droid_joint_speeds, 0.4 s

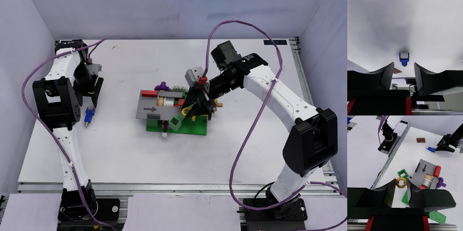R joints 27 98 88 -62 -68 -72, 255 -18 245, -32 88 -36, 94 34 1, 30. L joints 6 134 116 -75 -1 13, 405 367 49, -8 1 -100, -13 -99 0, 56. Camera -155 3 955, 48 2 -88, 0 -100 -2

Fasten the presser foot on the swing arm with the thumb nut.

[0.00, 0.00, 0.00, 0.00, 0.01, 0.00, 1.00, 0.01, -0.01, -0.19, 0.16, 0.01, 0.00, 0.32]
